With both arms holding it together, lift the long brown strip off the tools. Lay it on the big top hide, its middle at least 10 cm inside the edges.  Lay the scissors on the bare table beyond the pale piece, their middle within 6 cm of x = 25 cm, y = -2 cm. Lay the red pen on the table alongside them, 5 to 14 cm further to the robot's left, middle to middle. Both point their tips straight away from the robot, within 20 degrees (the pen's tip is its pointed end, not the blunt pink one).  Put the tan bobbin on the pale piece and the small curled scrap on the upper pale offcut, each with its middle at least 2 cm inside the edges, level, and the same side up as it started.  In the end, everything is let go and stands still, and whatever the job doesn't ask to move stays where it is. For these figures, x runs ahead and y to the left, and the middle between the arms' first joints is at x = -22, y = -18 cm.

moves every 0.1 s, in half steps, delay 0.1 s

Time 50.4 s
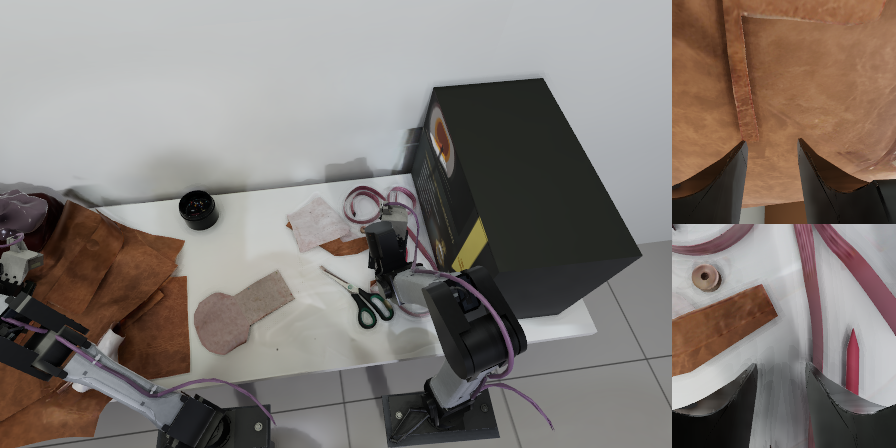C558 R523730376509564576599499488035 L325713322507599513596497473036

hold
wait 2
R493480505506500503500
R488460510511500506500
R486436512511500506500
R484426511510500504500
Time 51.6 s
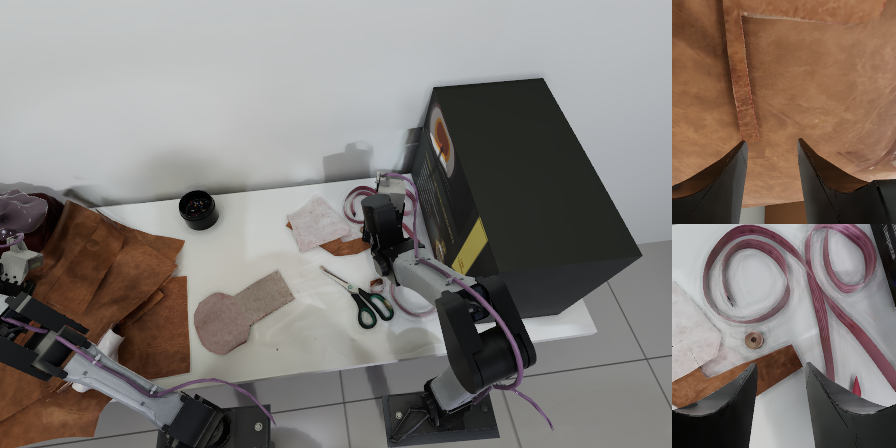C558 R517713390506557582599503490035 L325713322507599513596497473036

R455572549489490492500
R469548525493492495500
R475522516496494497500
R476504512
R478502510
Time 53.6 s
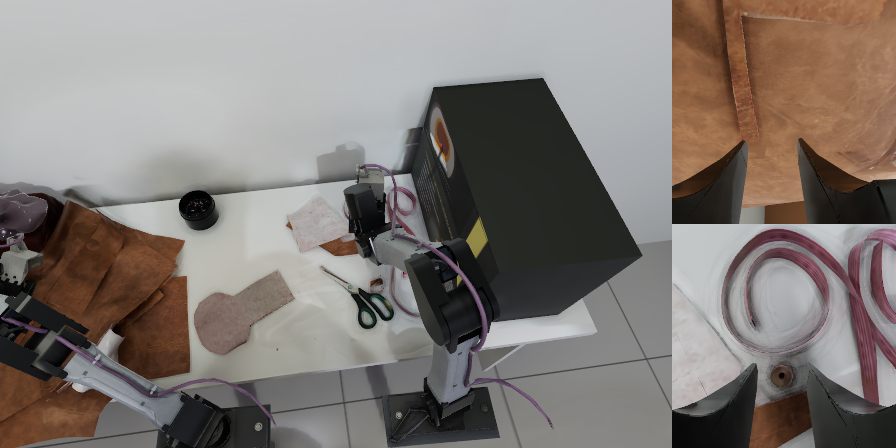C558 R510722396503560580600500496035 L325713322507599513596497473036

R500560474
R510568475494504499500
R514564480494504499500
R515544486496506499500
R514534488496506499500
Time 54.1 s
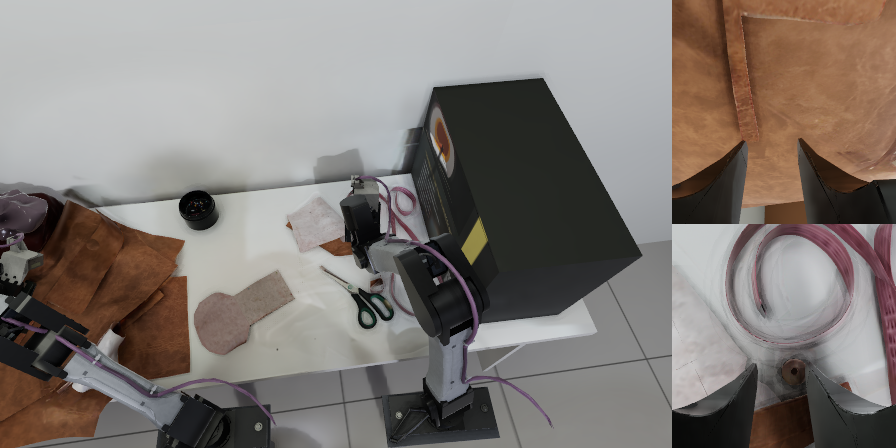C558 R508730395502560580600500498035 L325713322507599513596497473036

R514528488496506499500
R514528488494506499500
R514528488494504499493
R514528488494504499493
R513528486494504499500
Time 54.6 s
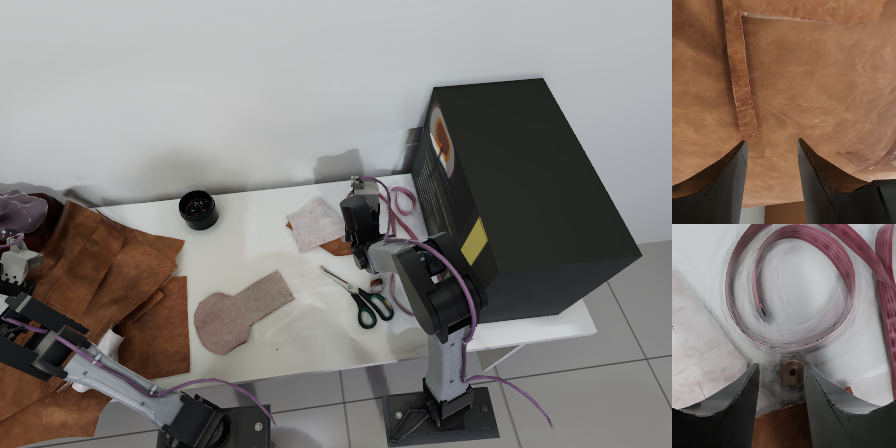C558 R508730395502559581600500497028 L325713322507599513596497473036

R513528486492504499500
R513528486492504499500
R513528486494504499500
R513526486494504499473
R513526484492504499473
R511528482492502499488
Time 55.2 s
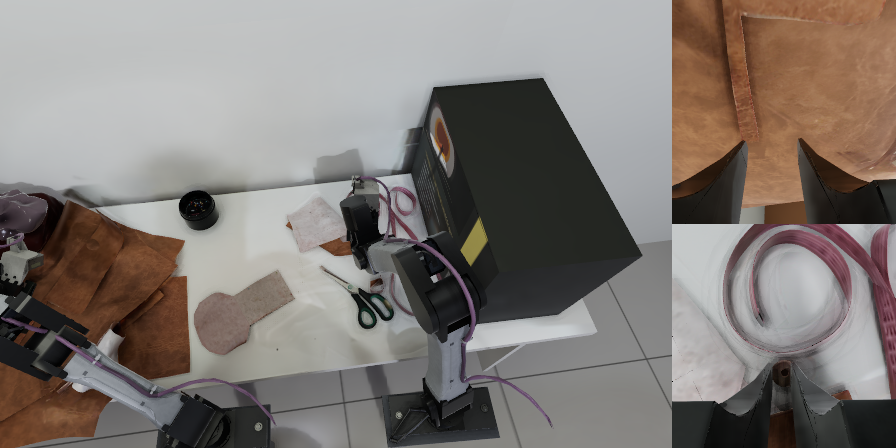C558 R509730396504558582600500496000 L325713322507599513596497473036

R509528481490500498500
R509528481490500498500
R507526481490500498500
R507526481490500498500
R507526483492500499500
R507526483492500499500
R507526481490500498500
R507526481490500498500
R507526481492500499500
R507526483492500499500
R507526481490500498500
R501494496498500502500
R494460511505500505500
R494438511509500508500
R494420511511500508500
R496410510511500508500
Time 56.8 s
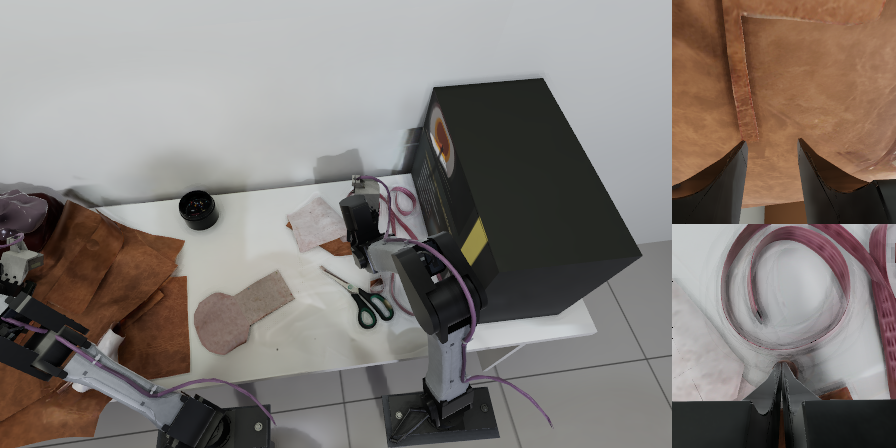C558 R509730394504561579600500496000 L325713322507599513596497473036

R496396513513500506500
R494404521513500506533
R491416529515500507533
R491442529513500506523
R494462525510500504500
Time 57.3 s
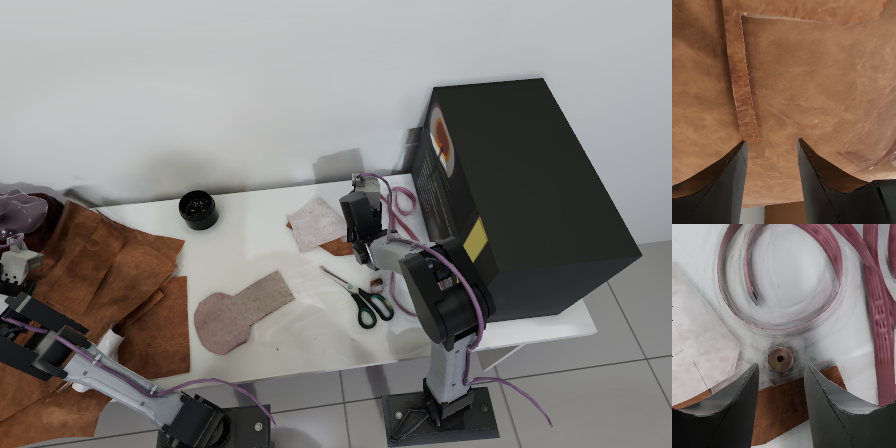C558 R510728392504565576600497496033 L325713322507599513596497473036

R493460527511500504500
R493460527511500504500
R493456527513500504500
R493454527513502504500
R493454527513502504500
R493454527513502504500
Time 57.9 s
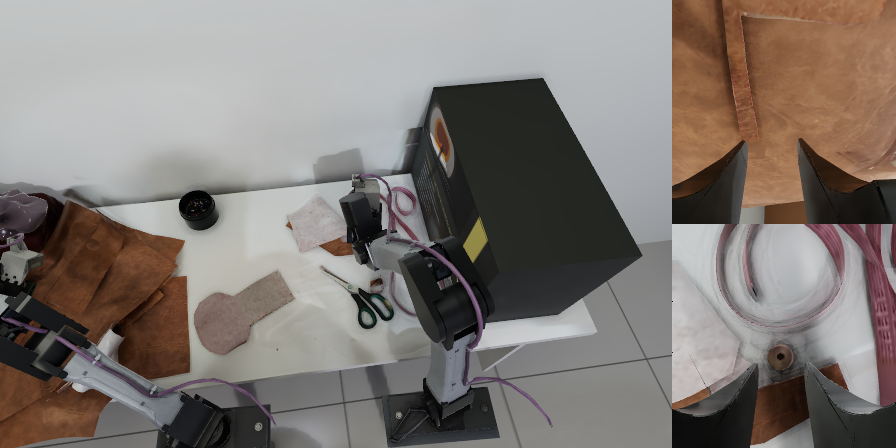C558 R509728392504565576600498497033 L325713322507599513596497473036

R496458526511502504500
R497466518510502504500
R500474512508502501500
R503480507
R503482507
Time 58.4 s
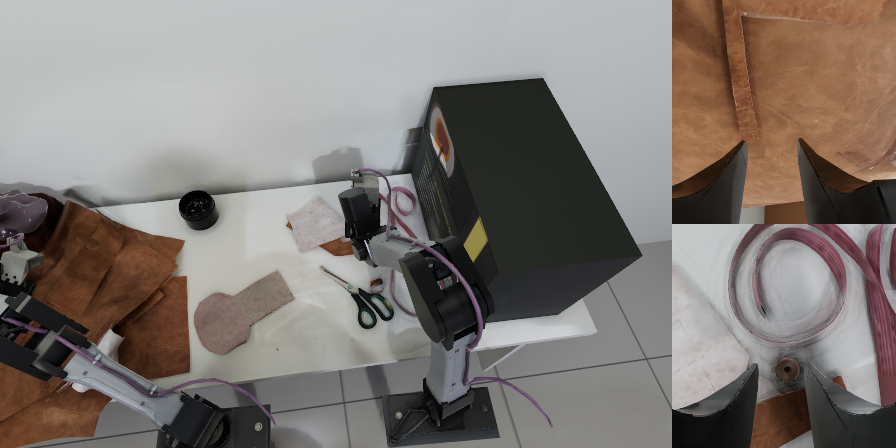C558 R508725394503563577600499497033 L325713322507599513596497473036

R503484505
R504488503
R504492503
hold
hold
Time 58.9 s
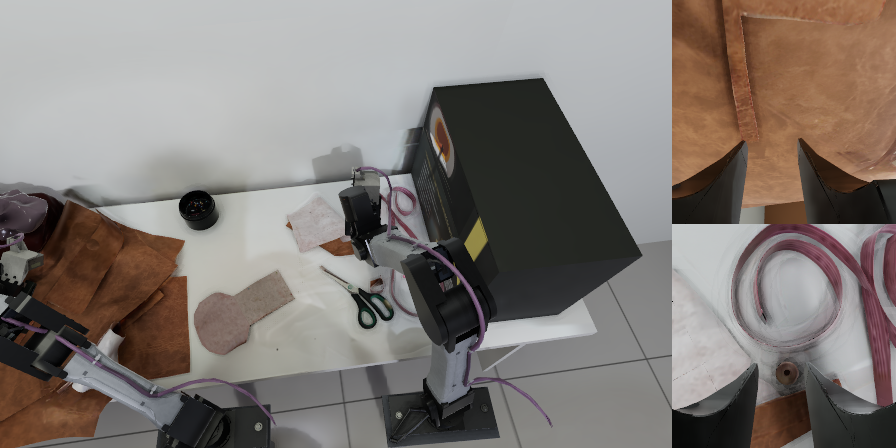C558 R509723395504561579600499496033 L325713322507599513596497473036

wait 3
R505510495500496500500
R510520490
R513542482496494499500
R513570470490492496500
R507578471489492496500
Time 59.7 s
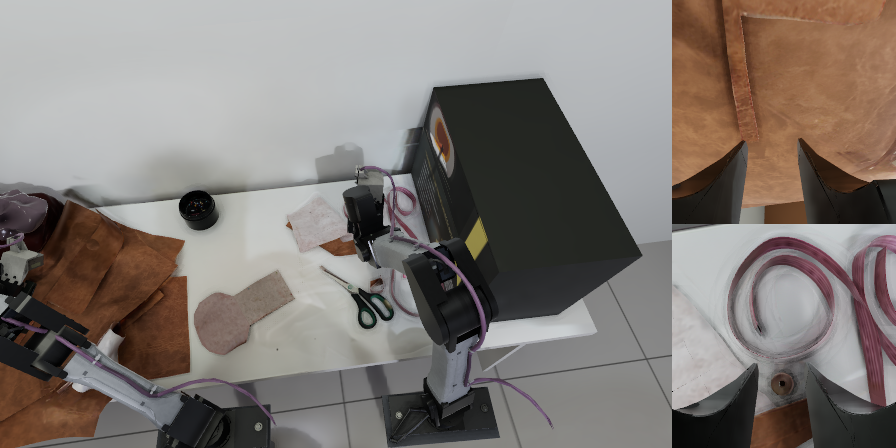C558 R510722397503557582600501495033 L325713322507599513596497473036

R501586472487492496500
R499588471483494495500
R499586469481494495500
R499570473483494495500
R496560477486494498500
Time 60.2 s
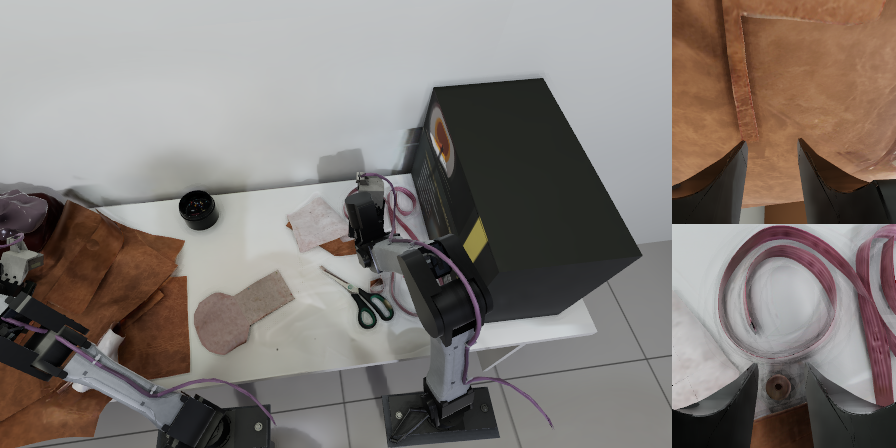C558 R510727397503557582600501495033 L325713322507599513596497473036

R496556477486494498500
R496556475486494498500
R498556475484494497500
R496556475484494497500
R496556475484494497500
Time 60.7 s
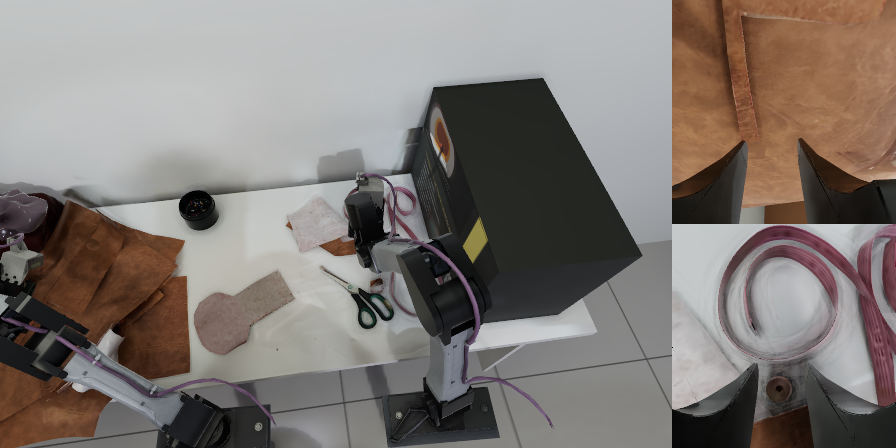C558 R510728397503557582600501496033 L325713322507599513596497473036

R498546477486494498467
R499530482492496499467
R498516489496498499483
R500514490496498497483
R502514490494498497483
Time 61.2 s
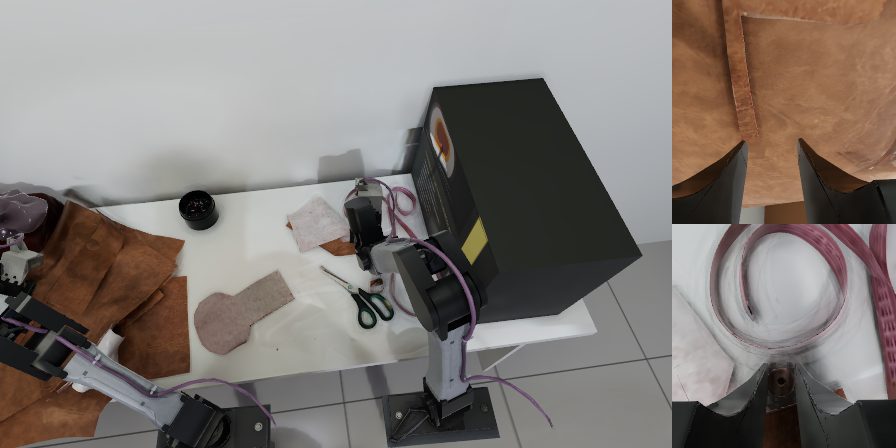C558 R510732395502560580600501497019 L325713322507599513596497473036

R504514490
R502514490
R502514490
R502514490
R503512492
R503512492
R503512492
R503512492
R500480502504500503490 L506496501
R494446513511500506490 L514494502502498500500
R494422511511500506490 L533482508506494501500
R492396511513500506490 L548460514511492504500
R491366515517500507490 L569436522517488505500
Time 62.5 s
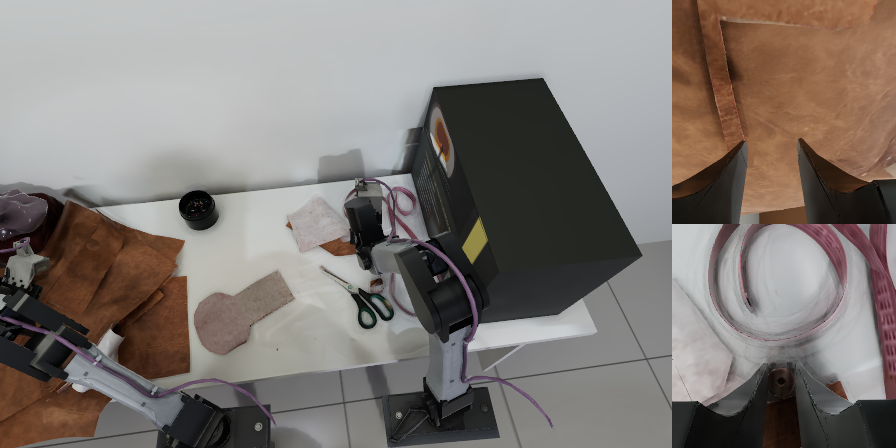C558 R511732393502562578600500498019 L329716320509599512596494474036

R488342522521500508490 L582428530522486504500
R463352516521498508490 L593434536524484502500
R438374504519494507490 L599442539525484498500
R402420471515488507490 L599446535523482496500
R383450451513486504490 L599448535523482496500
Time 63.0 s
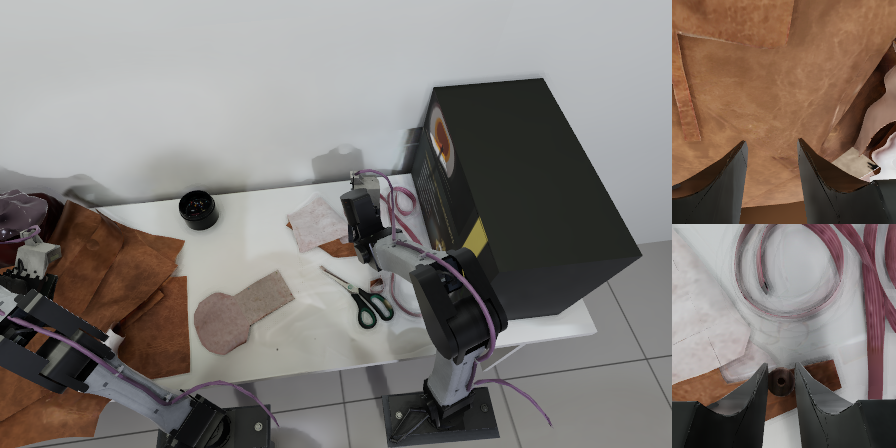C558 R504722386498567574600497505019 L347704323505597525599499484036

R374452440515488507490 L597448535523482498500
R380452431515492509490 L600446533523482498500
R382446431516494511490 L600446533523482496500
R382442431518496513490 L598448531523482496500
R380442433518496513490 L598450531523480494500
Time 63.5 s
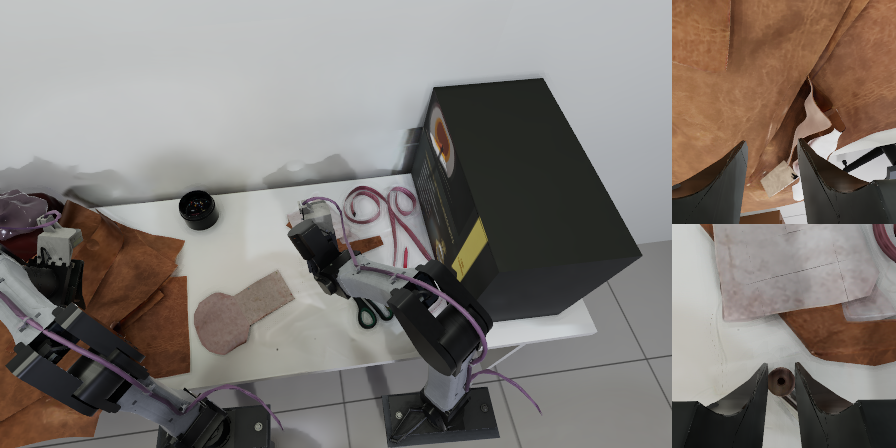C558 R478724366486568572597495524019 L366695327502593538600501493036

R375440436518496515490 L598452529523480494500
R372442443517496517490 L596454529523480494500
R371450445515496519490 L593456528521482494500
R401480465513502517490 L579464524517484493500
R426502483513506517490 L568470520514486492500
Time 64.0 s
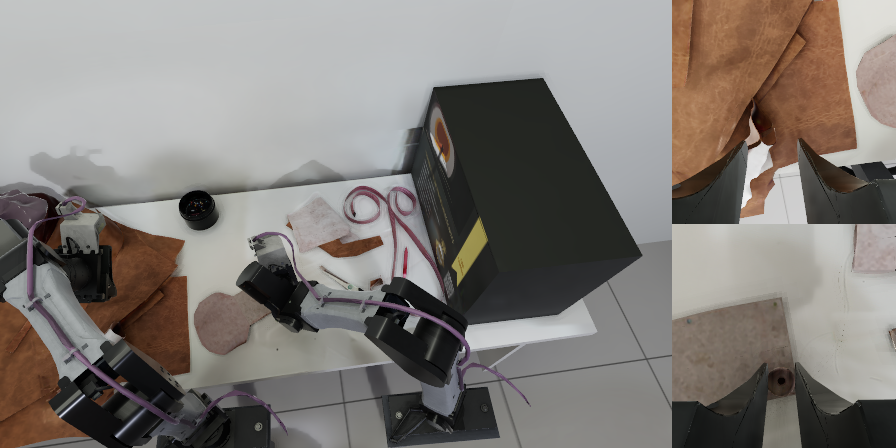C558 R456725348476567570593494536019 L384686331498587550600501503036

R454510506513510517490 L548480514509488493500
R467506513513512517490 L534486512507490495500
R479498515512510514490 L519490509505492497500
R486496510510510510490 L511494508504496499500
R490492508507508507490 L505496507
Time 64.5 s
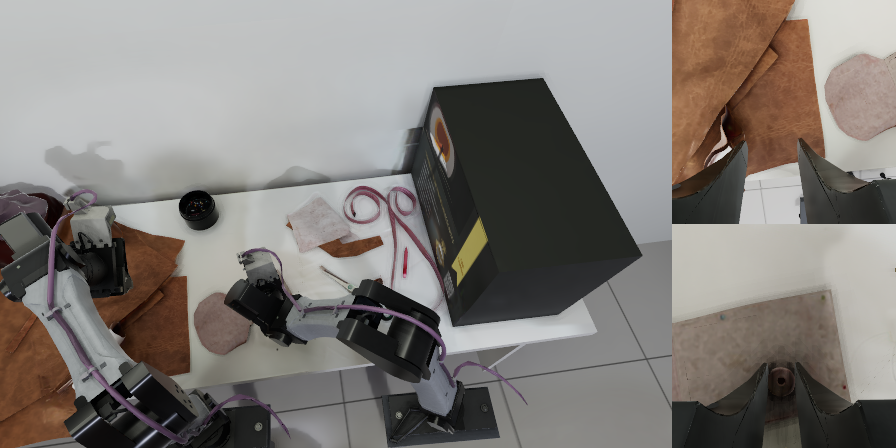C558 R452731347475564572594497535019 L390684332498585553600498508036

R491490507505508507490 L505496505
R491490505505506507515 L505494505
R491490505505506507515 L505494505
R491490505505506507512 L505496505
R493490505505506507500 L503498505
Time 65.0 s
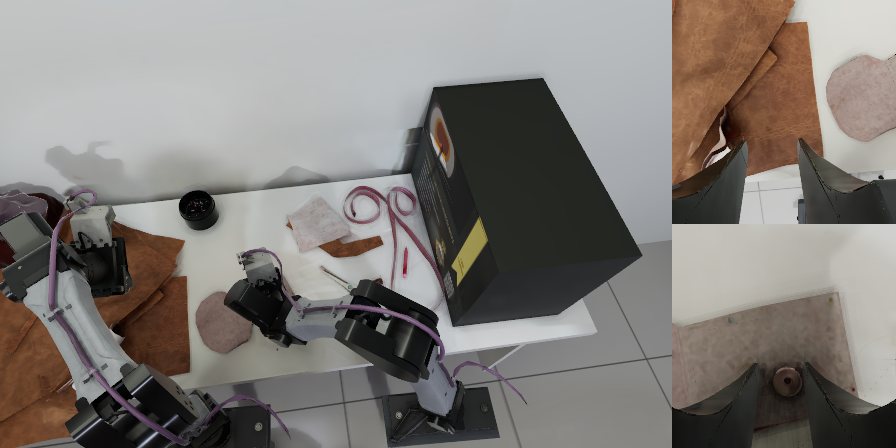C558 R451731348475563573594498534032 L390683333497584554600498509036

R493490505503506505500
R495490503503504505500
R493490503
R493492503
R493492503
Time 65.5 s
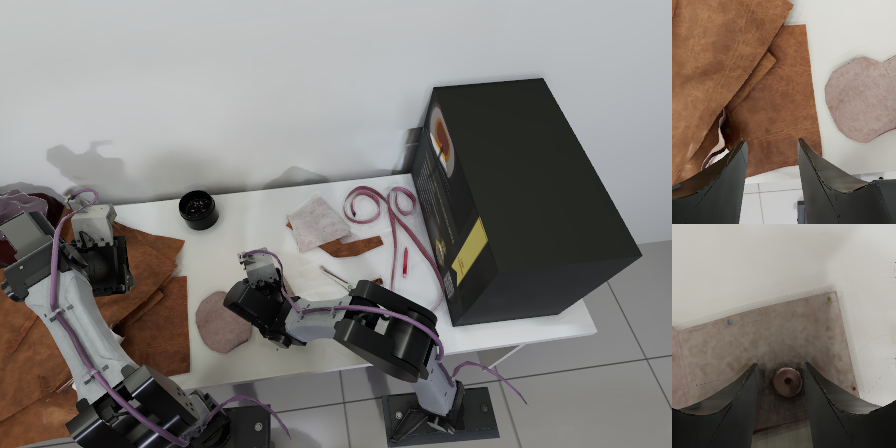C558 R451731348476562575595498532032 L391683333497584554600498508036

R493492503
R496492501
R496492501
R496492501
R496494501
R496494501
R496492501
R498494502
R498494502
R498494502
R498494502
R498494502
R498494502
R498494502
R498494502
R498494502
R498494502
R498494502
R498496502
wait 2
R496474501503500507500
R491450505504500511500
R493426505506500513500
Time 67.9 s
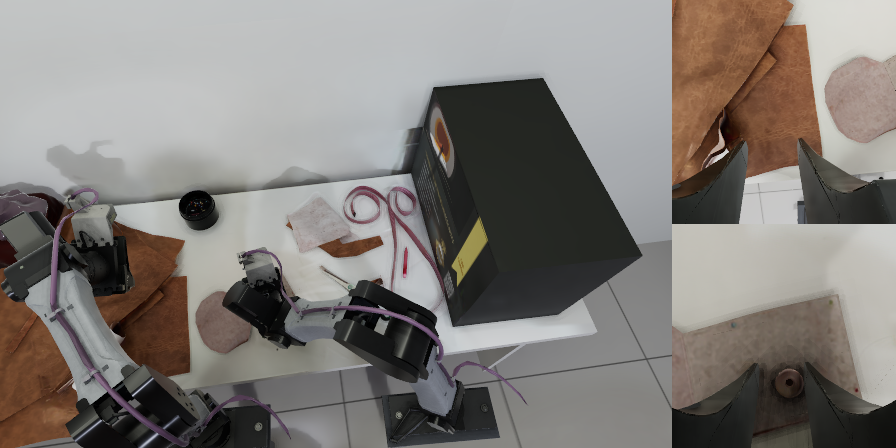C558 R450729348474561575595500532032 L391683333497584554600498508036

R495412503504500511500
R508408501501502504500
R518408501
R552440505498512500508
R581472510496522499508
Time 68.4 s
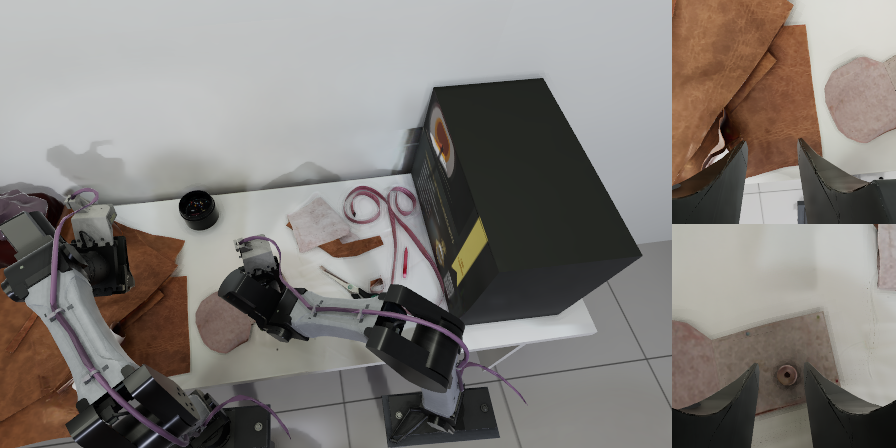C558 R452712348473559576595502532035 L391683333497584554600498508036

R615512514493532495505
R649542518492540490500
R662544516491544492500
R662532514493546495500
R658518513494546499500
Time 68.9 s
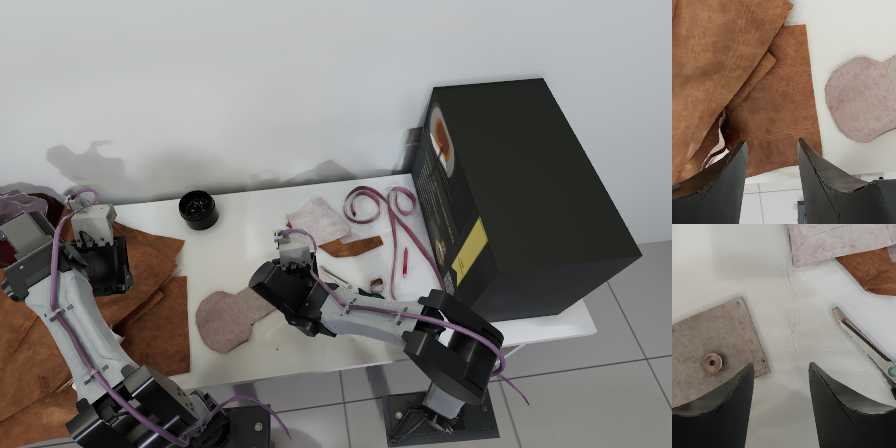C558 R477714351492563577599499511039 L391683333497584554600498508036

R658516513496546499500
R659520509494544499500
R659522505494544499500
R644536503494538497500
R626548499492532497500
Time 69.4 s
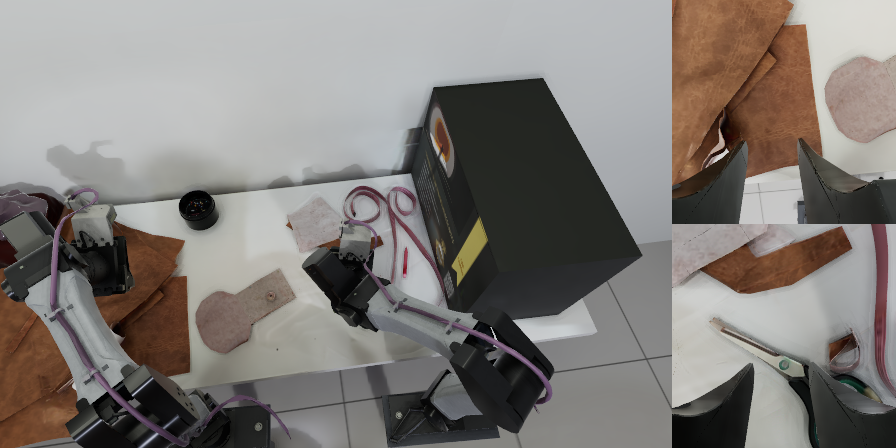C558 R506714355513564576598501482039 L391683333497584554600498508036

R587558493492518497500
R555558489492508497500
R529544485492500497500
R521534485491500494500
R519528485491500494500
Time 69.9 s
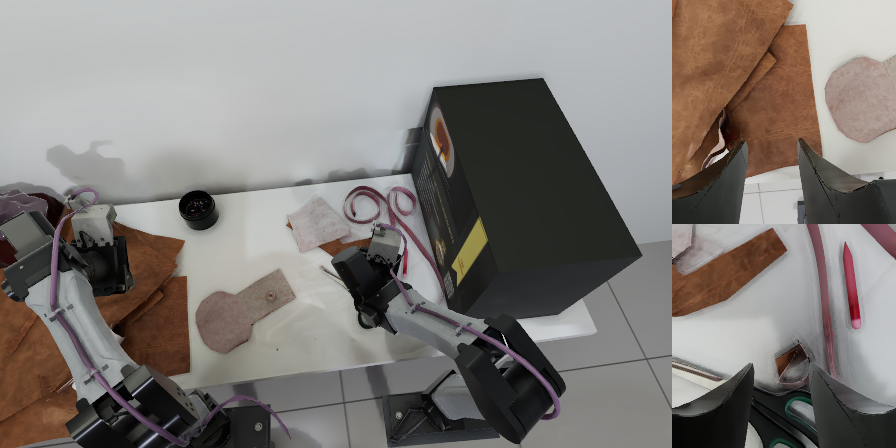C558 R516720356519564575597502474039 L391683333497584554600498508036

R517526487491500494500
R517526487491500494500
R517526487490500496500
R516524489492500497500
R510518492494500497500
R503510494
R500504498
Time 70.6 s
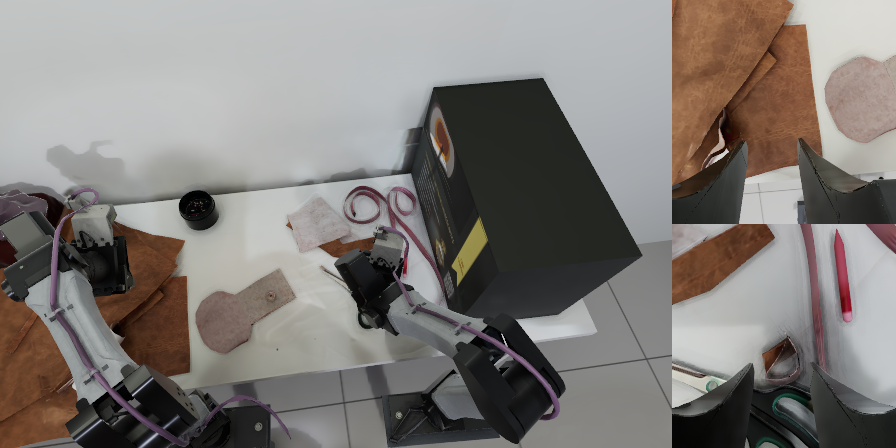C558 R518723355520566572596499474039 L391683333497584554600498508036

hold
hold
R499512496
R498522489
R498538487
R500548490
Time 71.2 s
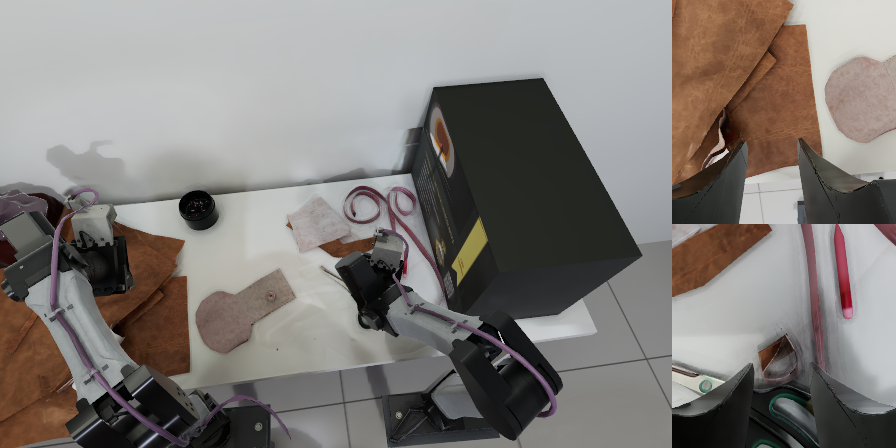C558 R519726354520566572596499474039 L391683333497584554600498508036

R499548492
R499544492
R496528497
R497524495
R500500500
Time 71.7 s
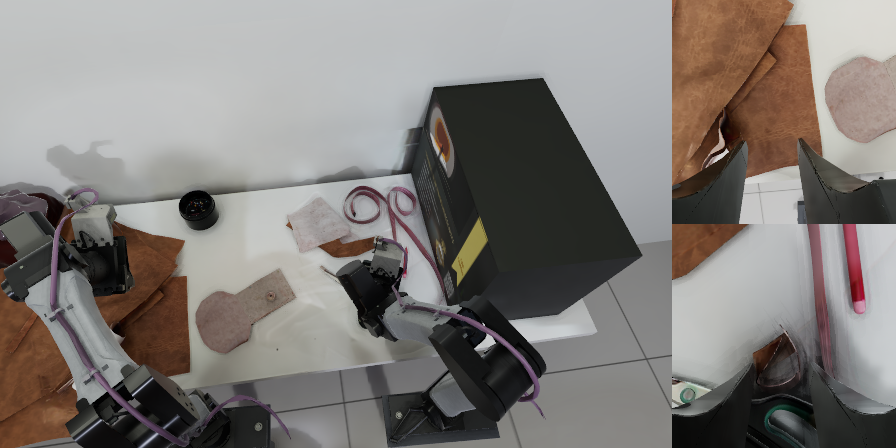C558 R518732354520565573596500473040 L391683333497584554600498508036

R500500500500500500500
R499500496
R497500493
R492486499501498504461
R489470502507498509461
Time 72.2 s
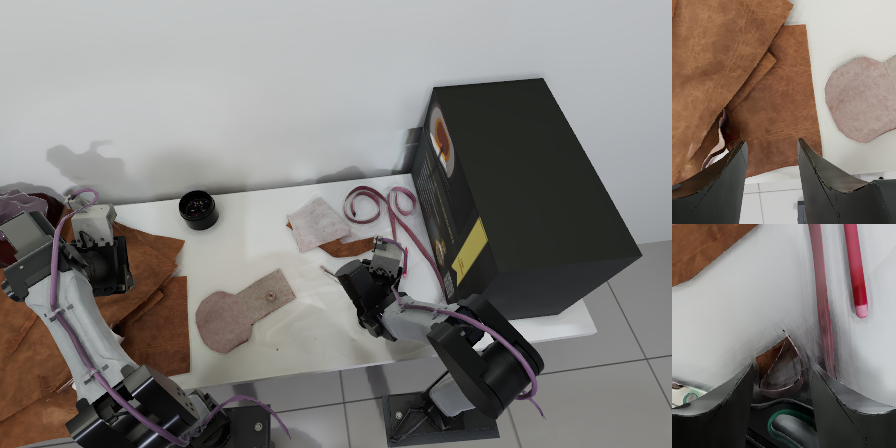C558 R518732355520565574596500473031 L391683333497584554600498508036

R487448506508498512470
R489430506510500512470
R488408512507500507470
R482386521507498507490
R459396550509492508490
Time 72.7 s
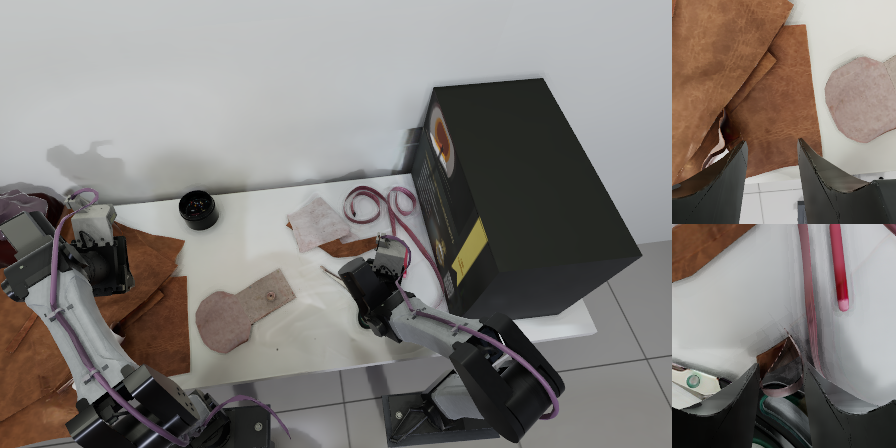C558 R519723353520567572597499475031 L391683333497584554600498508036

R445418570507484505490
R430462589500474498490
R422494598495464495490
R413500607495458495490
R406490610496456497490
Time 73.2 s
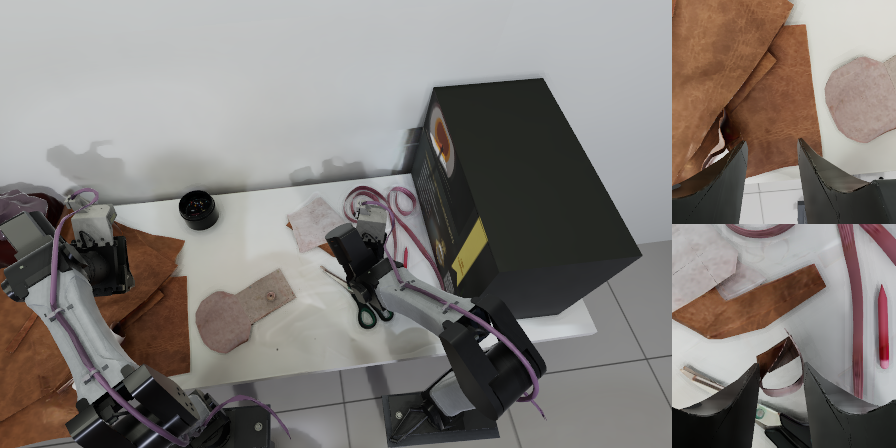C558 R506717370509567574599500488031 L391683333497584554600498508036

R401478615500454500490
R401476615502454502490
R406482610502456502490
R407490604502458502490
R428516577502466502490
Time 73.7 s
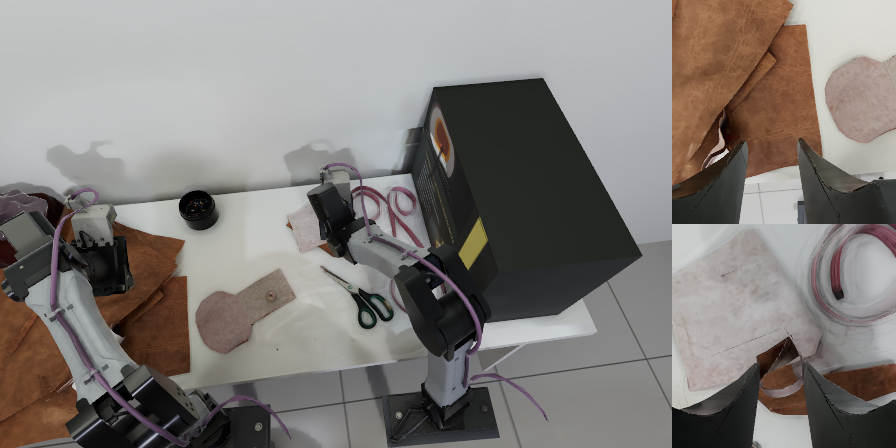C558 R488717392490568573599499514031 L391683333497584554600498508036

R449540550502476502490
R471548525502484502490
R481542517502492502490
R488526512
R495524505
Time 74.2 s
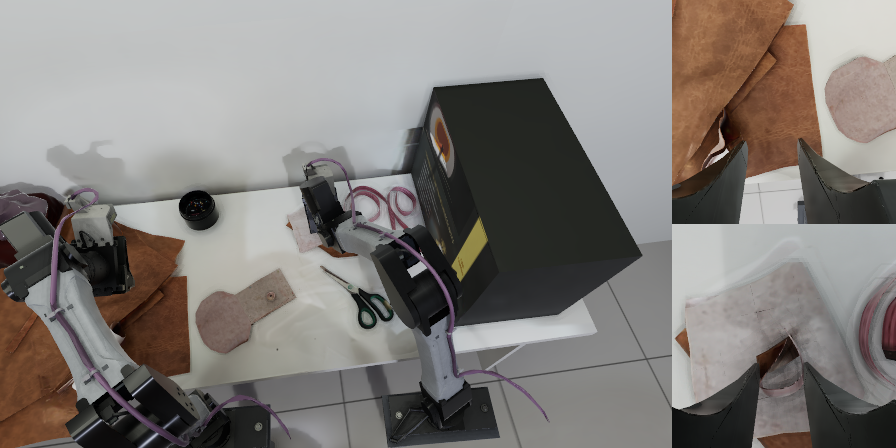C558 R482726398483567572597500523031 L391683333497584554600498508036

R496518499
R498514498
R498508500498498500522
R498506500498498500522
R498506500498498500519
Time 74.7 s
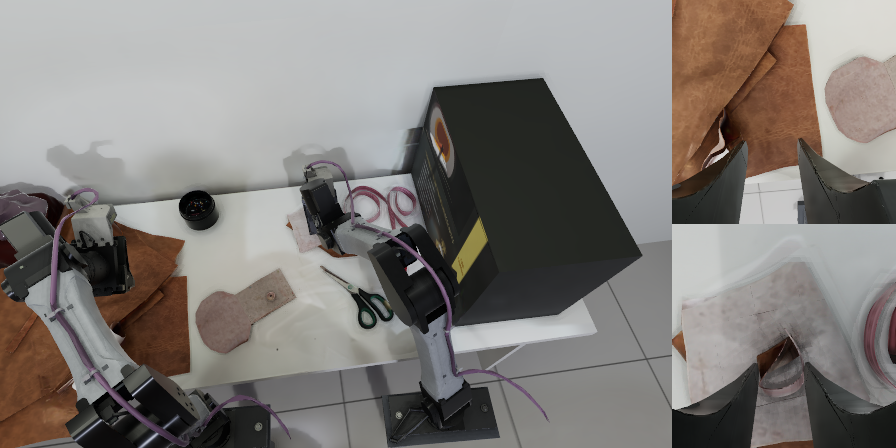C558 R482728398483567572597500523051 L391683333497584554600498508036

R498506500
R498504502
R498502502
hold
R497496504
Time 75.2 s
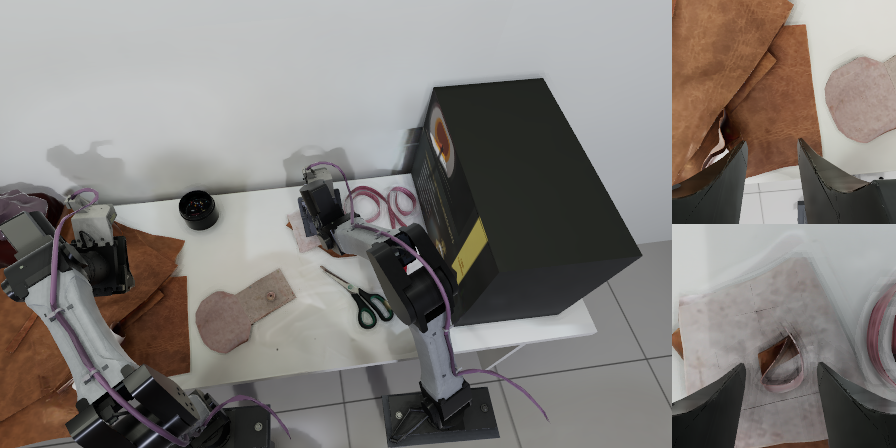C558 R482729397482568572597500524052 L391683333497584554600498508036

R499496504
R499494504
R497494504
R497494504
R497494504
R497496504
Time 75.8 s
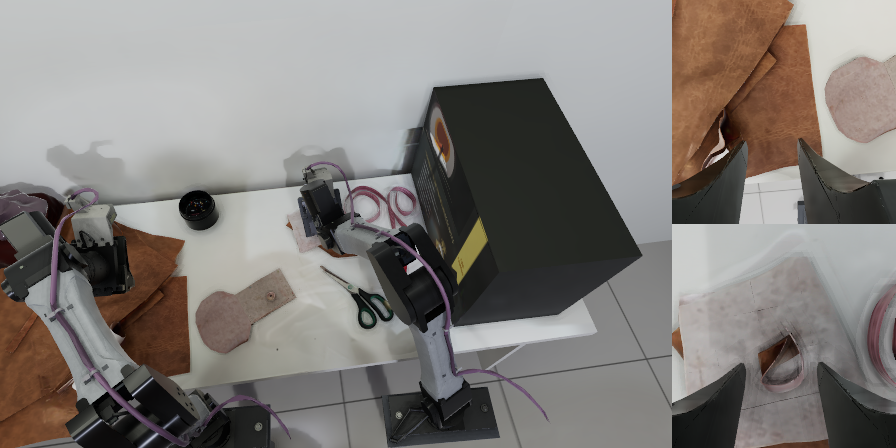C558 R482729398482568571597500524052 L391683333497584554600498508036

R498496502
hold
hold
hold
R497472504505500505500 L500500500500500500512
R495442507511500508500 L500500500500500500512
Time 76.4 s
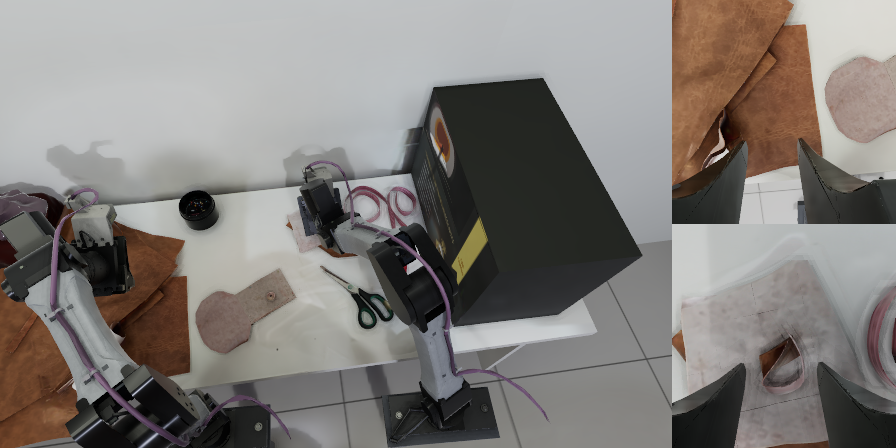C558 R481729398482567572597500524052 L391683333497584554600498508041

R497416508513500508500 L500500500500500500507
R497390506513500508500
R503360496513500508500 L518504501500496500500
R506344489511502508500 L534510502
R526362454507504505536 L579524503498488500500
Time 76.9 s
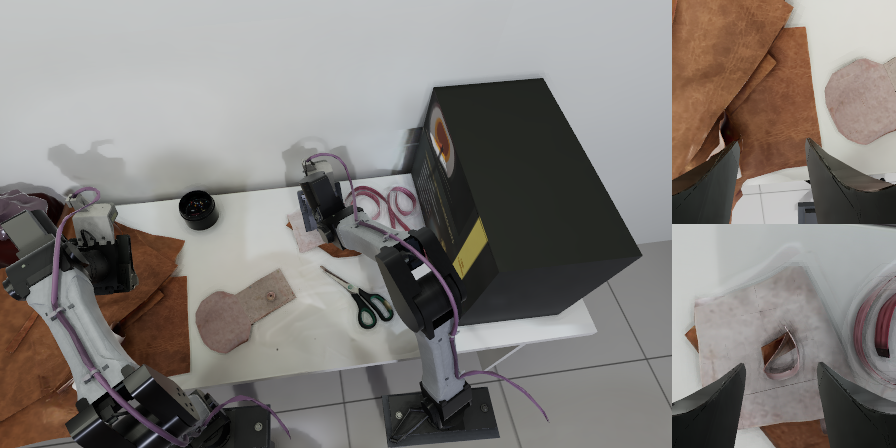C558 R483716396483568571597500524052 L392684334497584554600499508048

R542384424503508505536 L614534499498480498500
R557412394498510502520 L636540499498470498500
R567436380494514499500 L637546495497462495500
R568434376496516499500 L631550494494454497500
R564424375500516502500 L625552495494450497500
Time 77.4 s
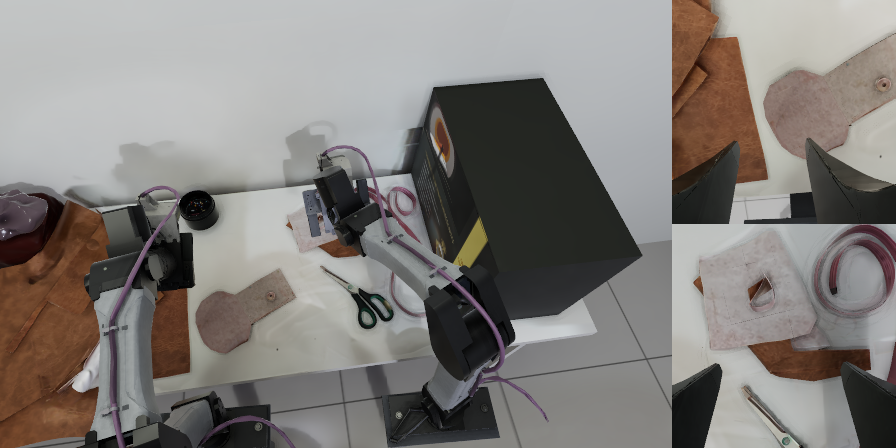C558 R495699377487572568598499520087 L423691338496584554600498510048

R562412377503518505500 L620550500498448500500
R564410377503518505500 L615550504500446502500
R569414382504518503500 L614556508500446502500
R572416389504518503500 L614554510503446505500
R579404408507518505500 L617544518508446503500
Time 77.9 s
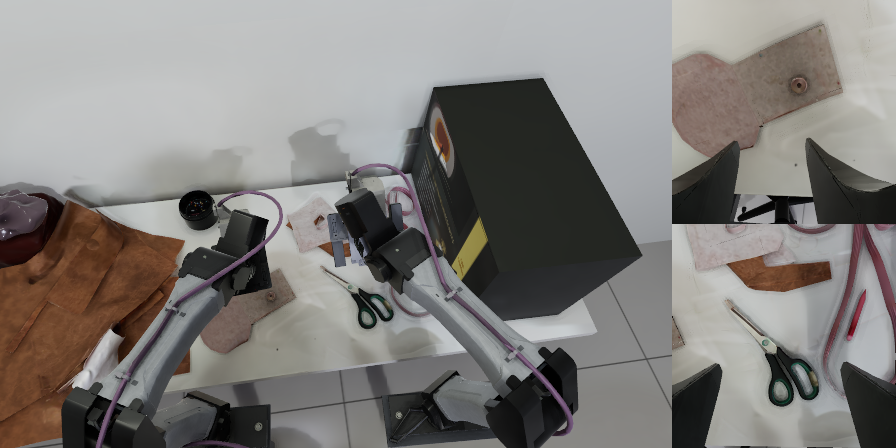C558 R510683350493576565599497514087 L454702338486587547597501526048

R580386425513518508500 L623530527512448502500
R590374447517518509500 L626524532516450501500
R600374461517518507500 L630526533516454499500
R606376472515514505500 L630528533516456499500
R602382473514506502500 L632530533514458498500
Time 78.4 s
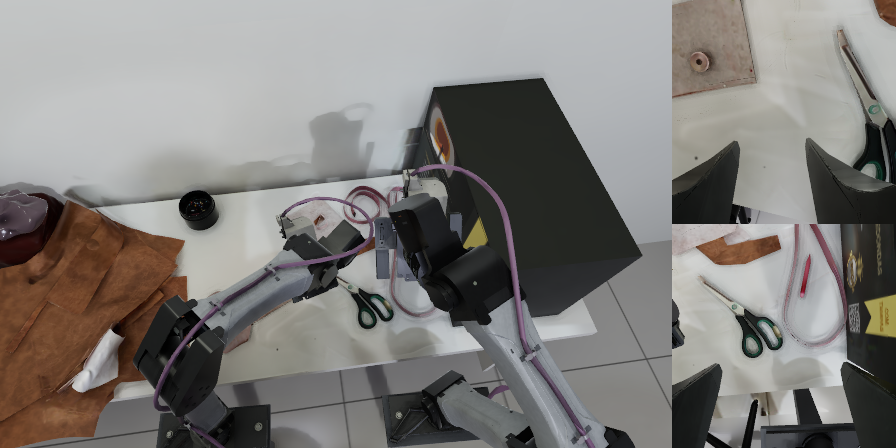C558 R530658338501572569600500499087 L485711341473586543589504546048

R590392475514498500500 L620538531514462498500
R575404476510492500500 L609546529515468496500
R545436484506486499500 L565544521513476498500
R520456489504482499500 L533538518510482500500
R499484494500482500500 L506518513508488501500
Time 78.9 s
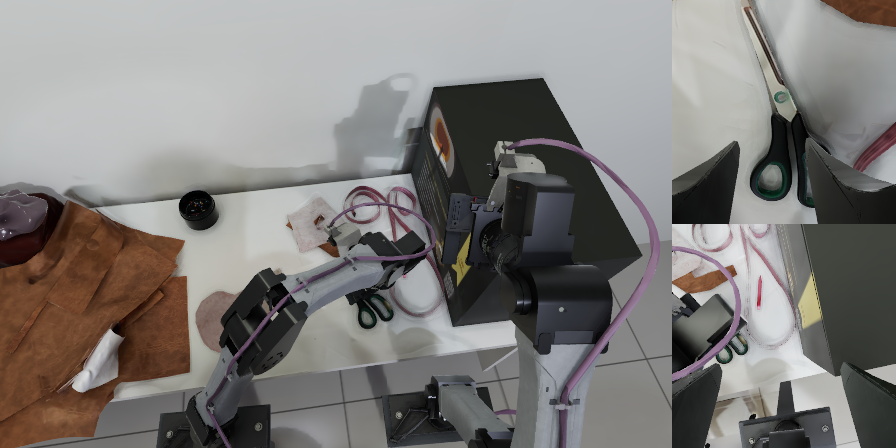C558 R549639334506567574600500492087 L506722344467585541581503559048

R492492497502486500500 L500502514508492501500
R490500496502490500500 L498496512508496501500
R493498493502494500500 L496496511506498503500
R495498493 L496496511506498503500
R495498493 L496496510506498503500
